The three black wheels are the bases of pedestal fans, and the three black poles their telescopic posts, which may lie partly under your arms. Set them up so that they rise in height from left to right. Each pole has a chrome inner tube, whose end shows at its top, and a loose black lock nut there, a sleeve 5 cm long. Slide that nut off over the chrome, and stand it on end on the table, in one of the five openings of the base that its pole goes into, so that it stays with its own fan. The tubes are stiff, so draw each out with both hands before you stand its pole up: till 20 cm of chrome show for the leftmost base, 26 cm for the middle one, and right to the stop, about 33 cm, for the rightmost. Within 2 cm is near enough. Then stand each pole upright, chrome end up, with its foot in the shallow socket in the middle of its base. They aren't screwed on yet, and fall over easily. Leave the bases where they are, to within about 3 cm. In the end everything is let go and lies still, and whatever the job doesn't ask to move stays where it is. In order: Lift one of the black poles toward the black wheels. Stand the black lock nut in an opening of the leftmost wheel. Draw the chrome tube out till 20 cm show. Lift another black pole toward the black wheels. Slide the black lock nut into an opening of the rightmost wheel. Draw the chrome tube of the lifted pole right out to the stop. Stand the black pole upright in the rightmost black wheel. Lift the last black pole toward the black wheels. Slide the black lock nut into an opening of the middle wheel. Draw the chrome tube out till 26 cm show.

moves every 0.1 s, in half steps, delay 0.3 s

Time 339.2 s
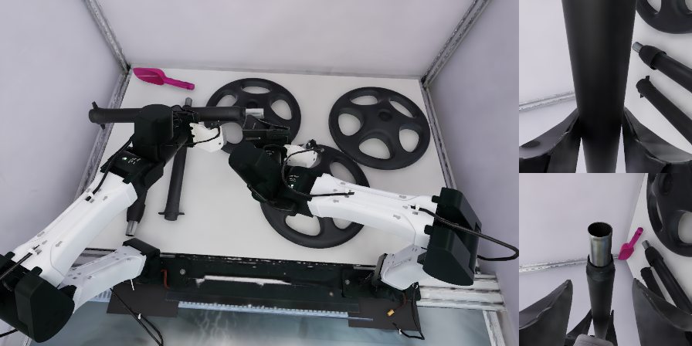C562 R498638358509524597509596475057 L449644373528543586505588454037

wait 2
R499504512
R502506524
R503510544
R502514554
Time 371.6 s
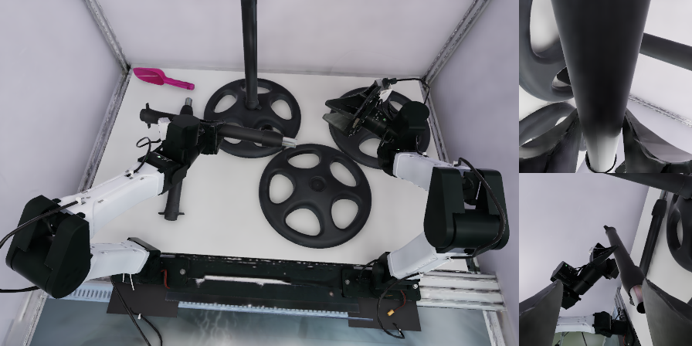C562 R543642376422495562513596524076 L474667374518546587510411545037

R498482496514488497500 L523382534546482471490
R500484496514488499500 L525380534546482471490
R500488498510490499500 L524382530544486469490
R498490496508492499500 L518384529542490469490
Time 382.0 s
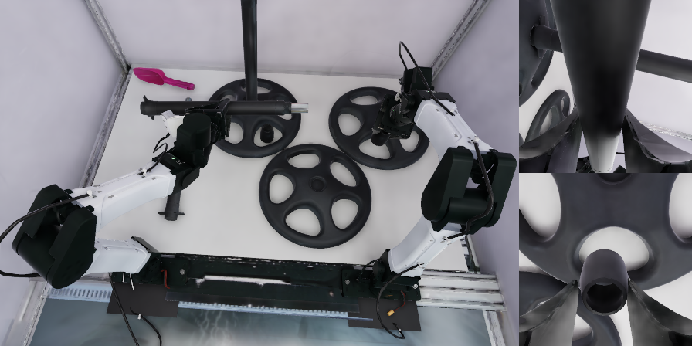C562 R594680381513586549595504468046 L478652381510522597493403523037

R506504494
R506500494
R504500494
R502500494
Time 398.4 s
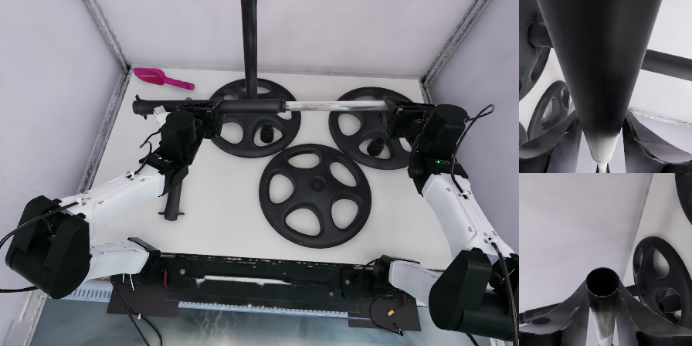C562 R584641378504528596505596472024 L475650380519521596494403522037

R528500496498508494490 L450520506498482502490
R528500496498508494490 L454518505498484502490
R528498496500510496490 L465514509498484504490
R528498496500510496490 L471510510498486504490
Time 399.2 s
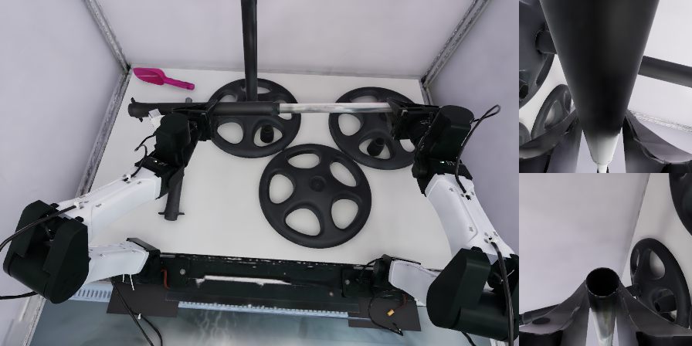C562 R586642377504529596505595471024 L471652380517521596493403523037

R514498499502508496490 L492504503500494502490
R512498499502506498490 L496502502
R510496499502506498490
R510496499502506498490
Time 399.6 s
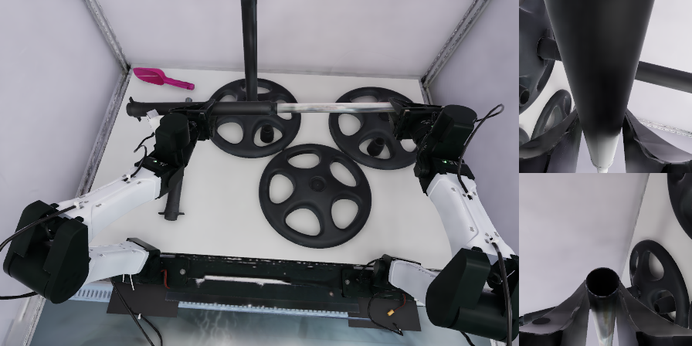C562 R587642377505530595506595470024 L469652381513521597493403522037

R508498499502506498490
R508500501502506498490 L502502500
R508500501 L504504500
R506502502 L504504500
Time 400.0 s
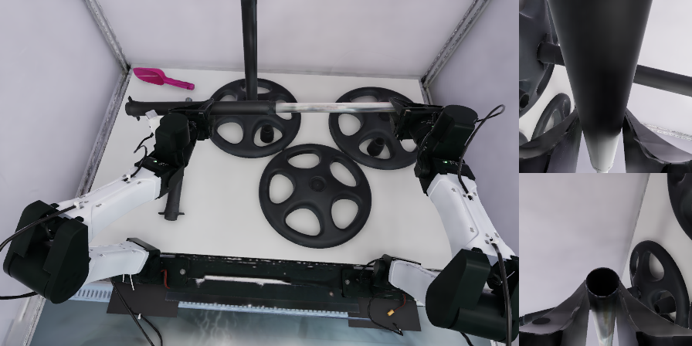C562 R587641377506529595506595470024 L468652381512521597493403522037

R506502502 L504504500
R506502502 L504504500
R506502502 L504504500
R506502502 L504504500
R506502502 L504504500
R506502502 L504504500
R506502502 L504504500
R506502502500504498533 L504504500
R506502502500504498533 L504504500
R504502502500504498530 L504504500
R462500503503482508500 L531504492498516496490
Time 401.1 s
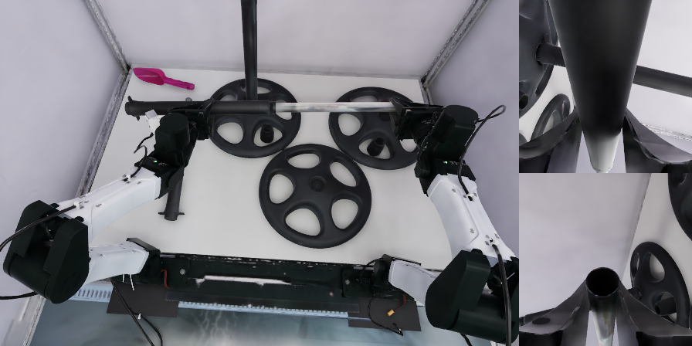C562 R588641377507529595506595470025 L468652381511521597493403522037

R440498502503472510500 L559504484495530492490
R438498503503470512500 L567504481495534492490
R442498502503472512500 L561500484497532492490
R453496491503476512520 L551500486497528492490
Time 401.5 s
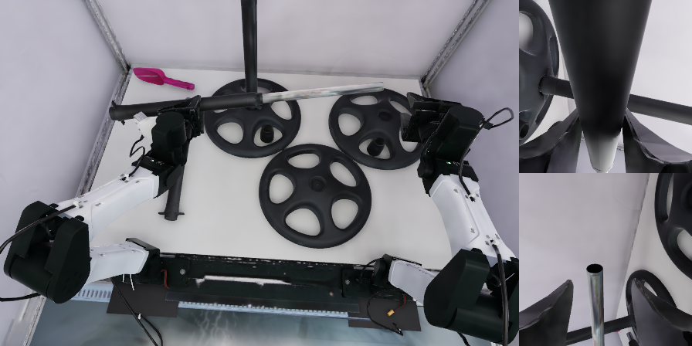C562 R597642376523529593507595469056 L460652384496520598494402520037

R464496481501480510520 L537500489498522494490
R473492456501484508515 L525500492498516494490
R477486435498486506500 L520500495498512494490
R463494431496488506500 L520498497498508496490
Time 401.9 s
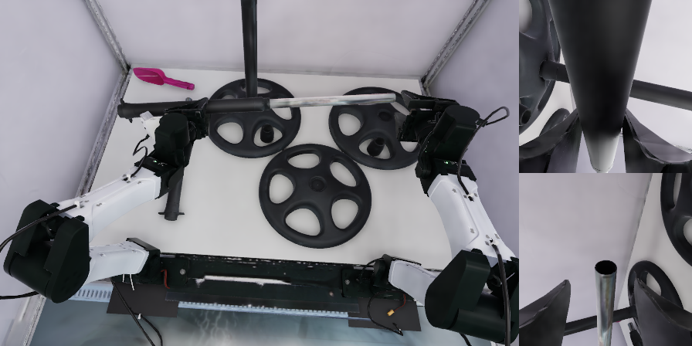C562 R593641376516528595507595470075 L465652382505521598494402521037

R449504434492490507500 L518498497
R423524460488490507500 L522496498
R406540479484490507500 L524494500
R409544495482494507500 L522488504
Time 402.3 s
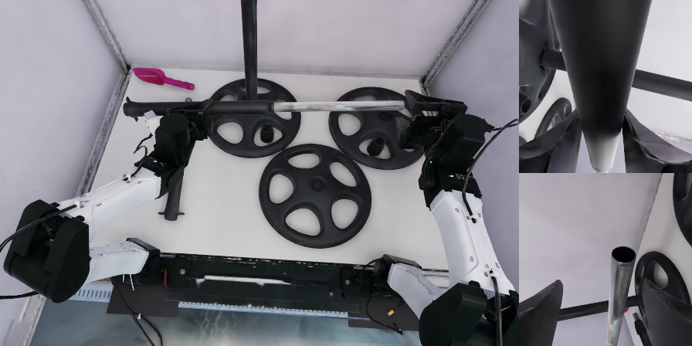C562 R589634367514522597508597477076 L468653381510522597494403523037

R418546500482500505500 L525482506
R426540501486506505500 L525474510506492498490
R422538504488506503500 L527466512508490497490
R452538503488508503500 L517462513508490497490
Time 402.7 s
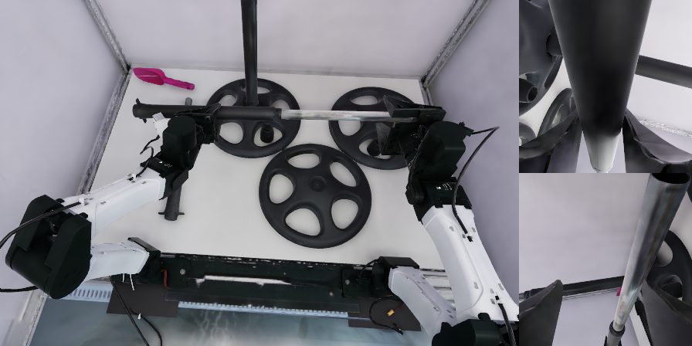C562 R573635365507523597509597476076 L473656379514525596495404526037

R454536507488508503500 L519460513510490497490
R448528508492508503500 L523458514510488497490
R426528509492506501500 L533462514508488497490
R438518507 L523464514508490497490
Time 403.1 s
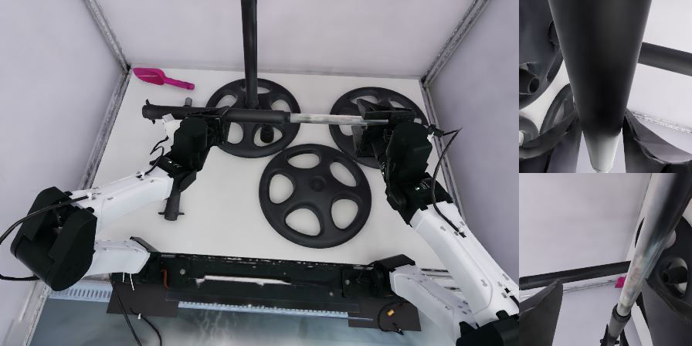C562 R561637365507525596508596474076 L479656378515525596496404526037

R447506510498506502500 L521464513508488495490
R445490514502508504500 L521464513508488497490
R425488516502506504500 L531462514508486497490
R435492513 L525464512508488497490
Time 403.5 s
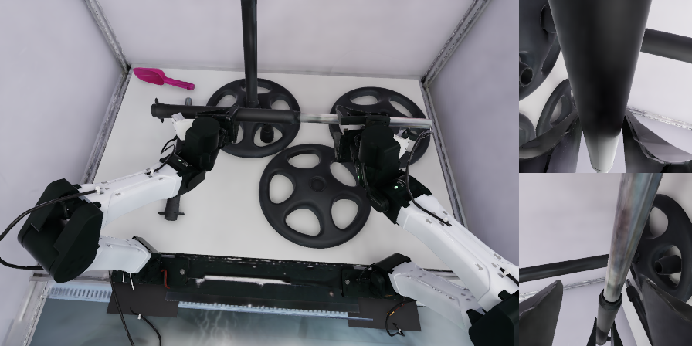C562 R550643365508530595510595470076 L485656378516525596496403526037

R441494512502504504500 L523466510506488498490
R441494512502506504500 L521466513506488498490
R421494516502504504500 L529466514506486498490
R433496511 L521466513506488498490
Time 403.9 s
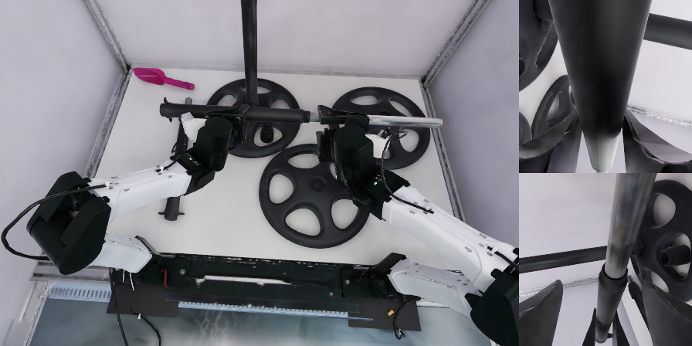C562 R540643366508529595510595470076 L491655378516524596496403525037

R439500518 L521468511506488498490
R444500524 L519470511506488498490
R440500526 L517468513506486498490
R448508536 L521468511506488498490
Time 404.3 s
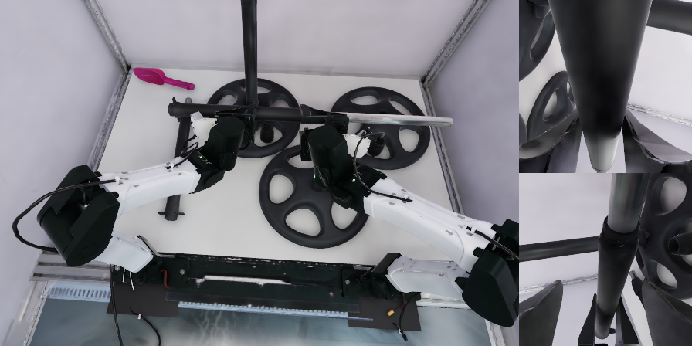C562 R529643367509528596510595472076 L497654378516524596496403525037

R473510542 L515470509506488498490
R485508547 L511468511506488498490
R487508541 L505470512506488498490
R493506539 L497470514506488498490
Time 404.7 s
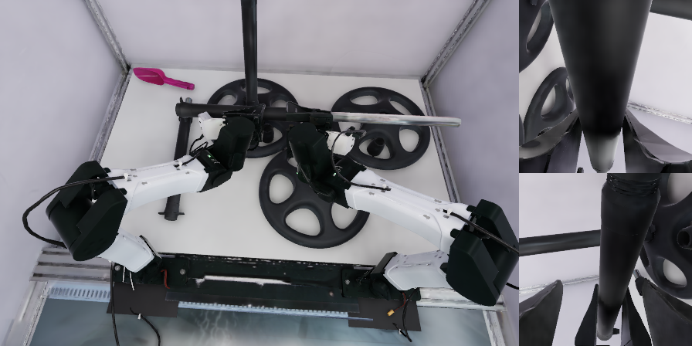C562 R521644371509527596509596472076 L502654377516524596496403525037

R492506535 L493470513506488498490
R492506531496494500500 L489470513506488498490
R492508531496494500500 L489470513508488497490
R492510529494492498500 L491470513508488497490
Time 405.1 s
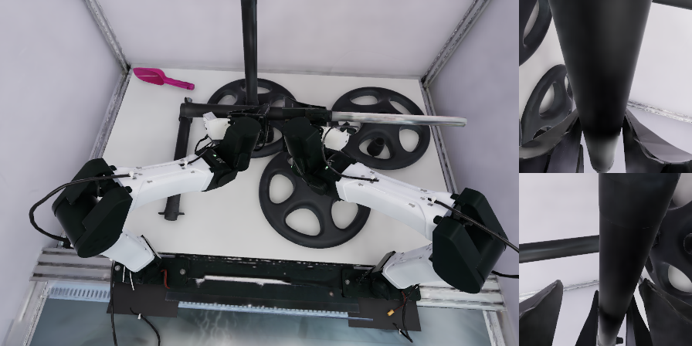C562 R521645376512526596507596473076 L504654377516524596496403525037

R490510529494492498500 L491470513508488497490
R490510525494492498500 L491472511506490498490
R489508519496492498500 L492478507504494498490
R489508513496492496500 L494488502
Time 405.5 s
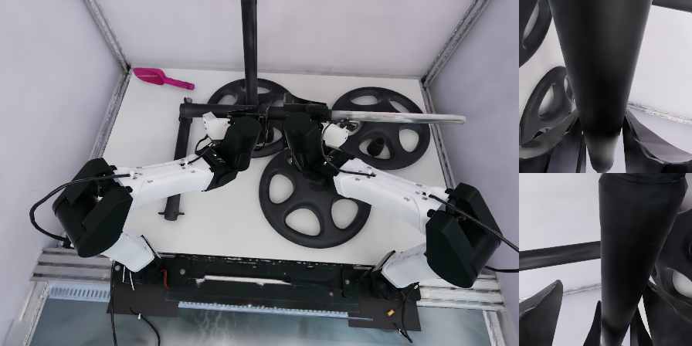C562 R521646379512526596506596473076 L504653378513523596495403524037

R491508511496492496500 L498498500
R491510511494492496500
R491510509494492496500
R493510509494494496500
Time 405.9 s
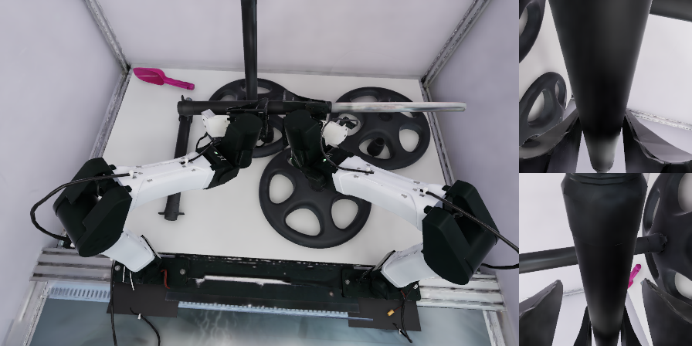C562 R521645380512526596506596473076 L503650379511521597494403522037

R494510502496494496500
R498510500496496496500
R500510498
R502508498 L500496498
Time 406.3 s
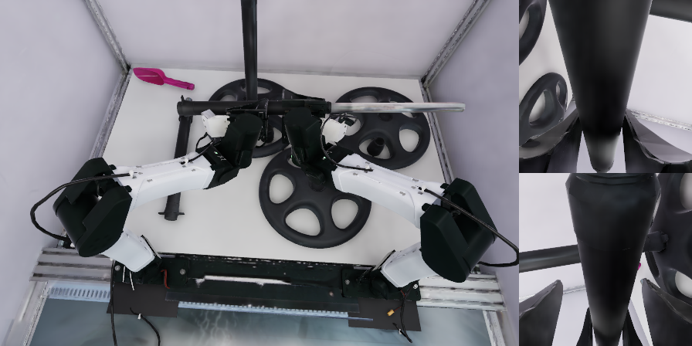C562 R520645381509527596506596473076 L503651379510522597494403522037

R502506498 L500496500
R502504500 L500496500
hold
L500496498
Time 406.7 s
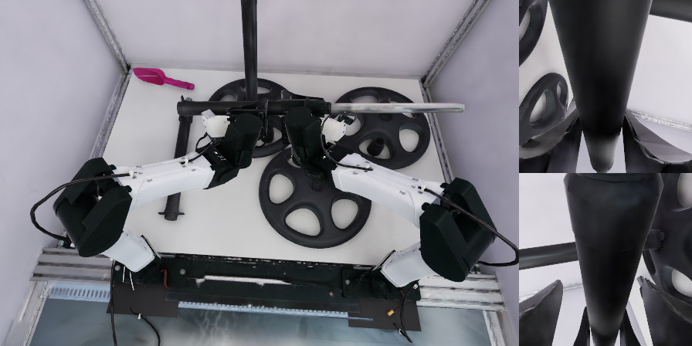C562 R520647381508528596508595471076 L503651379510522597494403523037

L500496498
R502500500500502500460
R502500500500502500460
R502500500500502500460
R502498500500502502462
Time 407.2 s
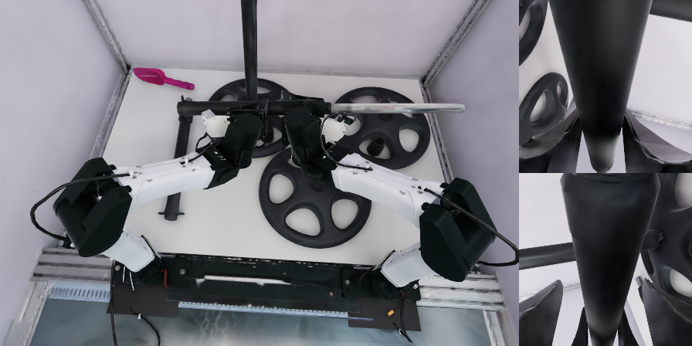C562 R520647381508528596508595471065 L503651379511522597494403523037

R502498500500502502463
R502498500500502502463
hold
L498496500502500500534
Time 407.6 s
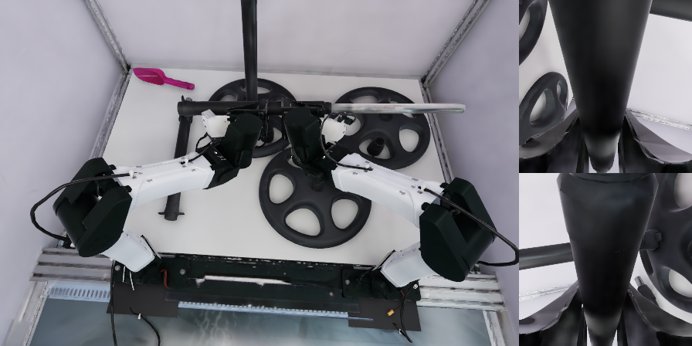C562 R520647381508529595508595471038 L503651379511522597494403523037

L498496500502500500534
L500498500502500500532
R500488502 L500516500497500508500
R500490502 L502522500497500508500
R500490502 L502520502497500508500
